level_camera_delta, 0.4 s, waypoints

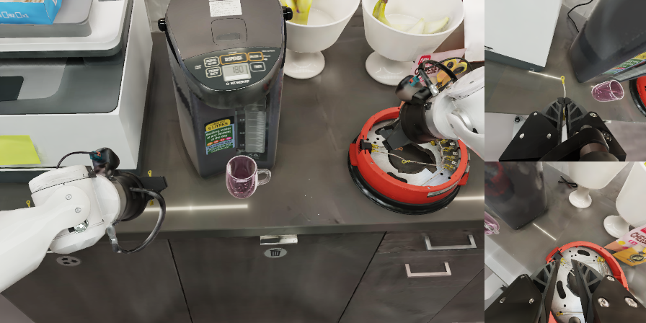R 276 733 584, -26 82 50, 78 -13 61, 16. L -170 761 459, 24 78 58, 91 -38 13, 2. Camera 869, 0 82 57, 100 0 0

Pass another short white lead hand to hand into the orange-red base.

R457483467486513521501 L577468503504498478498
